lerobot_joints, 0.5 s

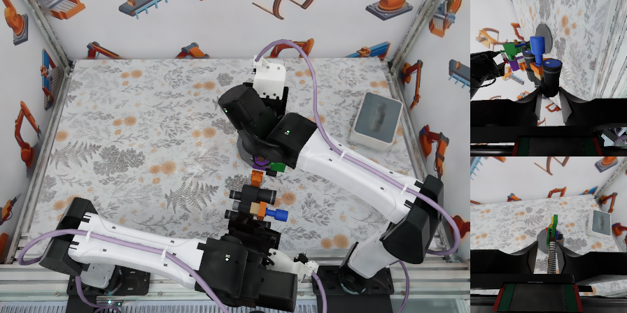R joints 55 88 86 -39 56 35, 331 -76 294, 92 -15 -36, -15 -99 2, 41. L joints -102 98 91 -71 -52 11, 69 -24 235, 73 -30 -62, -61 14 -78, 37. Camera -177 -3 948, 50 -1 -87, 0 -100 1
{"right_j1.pos": 54.7, "right_j2.pos": 87.9, "right_j3.pos": 86.4, "right_j4.pos": -38.6, "right_j5.pos": 56.0, "right_j6.pos": 34.6, "right_grip.pos": 45, "left_j1.pos": -102.2, "left_j2.pos": 97.5, "left_j3.pos": 90.7, "left_j4.pos": -70.8, "left_j5.pos": -52.4, "left_j6.pos": 11.2, "left_grip.pos": 40}

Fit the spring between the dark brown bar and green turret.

{"right_j1.pos": 53.4, "right_j2.pos": 86.1, "right_j3.pos": 84.7, "right_j4.pos": -35.5, "right_j5.pos": 57.7, "right_j6.pos": 32.7, "right_grip.pos": 46, "left_j1.pos": -102.5, "left_j2.pos": 97.5, "left_j3.pos": 90.7, "left_j4.pos": -70.8, "left_j5.pos": -52.3, "left_j6.pos": 10.9, "left_grip.pos": 0}
